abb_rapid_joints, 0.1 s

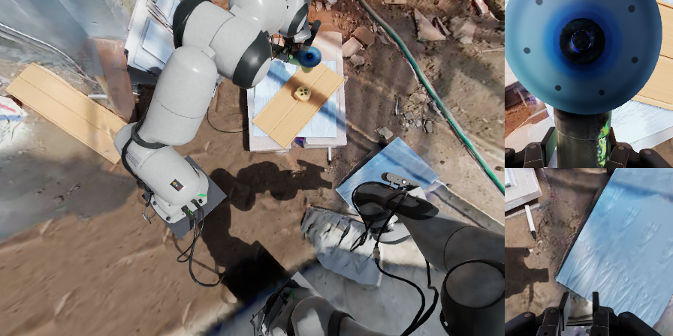R joints -18 32 25 -143 20 189 -44, 507 -225 212, 27 18 -95, 44 -90 -4, 28. L joints 3 45 10 -92 -10 137 87, 687 440 272, 3 -1 -100, -94 -35 -2, 58. Camera 63 17 1199, 17 17 -97, 72 -69 0
T_ROB_R: MoveAbsJ [-17.5,32.2,25.0,-143.5,20.1,189.4,-43.8], vmax, fine, tool0;
T_ROB_R: g_MoveTo 28.0;
T_ROB_L: MoveAbsJ [3.0,44.6,10.1,-91.6,-10.5,137.0,86.9], vmax, fine, tool0;
T_ROB_L: g_MoveTo 57.9;

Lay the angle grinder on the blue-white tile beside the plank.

T_ROB_R: MoveAbsJ [-11.4,41.8,25.9,-136.9,17.3,195.5,-45.3], vmax, fine, tool0;
T_ROB_R: g_MoveTo 28.3;
T_ROB_L: MoveAbsJ [7.8,53.1,6.6,-78.9,-11.1,136.3,95.4], vmax, fine, tool0;
T_ROB_L: g_MoveTo 17.3;
